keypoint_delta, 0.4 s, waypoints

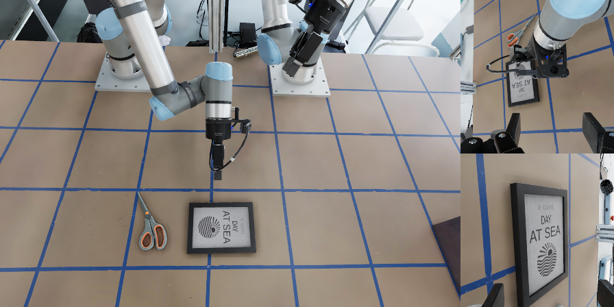R 0 696 321, 1 64 -76, 1 -76 -64, 87. L 175 450 508, -44 77 -47, 9 55 83, 66. Camera 802, 5 87 50, 100 -5 0

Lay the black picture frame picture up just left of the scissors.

R500491506501504501500496496 L501500500498498497499502505
